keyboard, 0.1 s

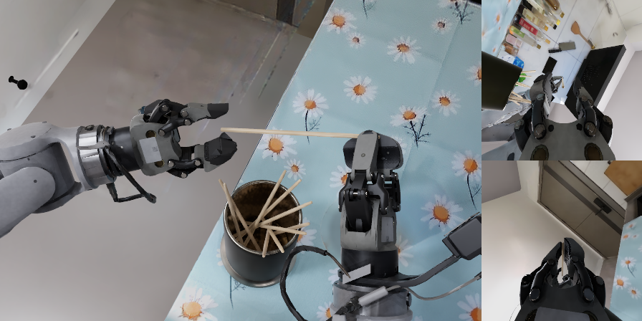R 135 436 234, 1 -40 92, 56 76 32, 4. L -20 522 296, 98 -10 18, -19 -77 61, 39. Camera 757, 0 90 43, 100 0 0

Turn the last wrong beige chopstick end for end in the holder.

R> d1 s9 q1 l3 x4 L> a13 w1
